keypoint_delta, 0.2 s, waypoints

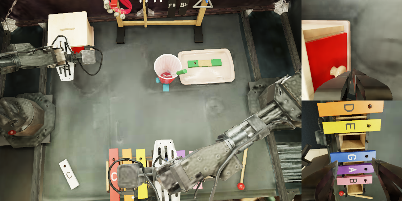R 16 629 -15, -18 98 -2, -7 0 100, 59. L -322 801 403, -5 91 42, 9 42 -90, 2. Camera 854, -1 96 28, 100 1 0

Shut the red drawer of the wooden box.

R500500500500500496500500505 L501497510499498504500502496
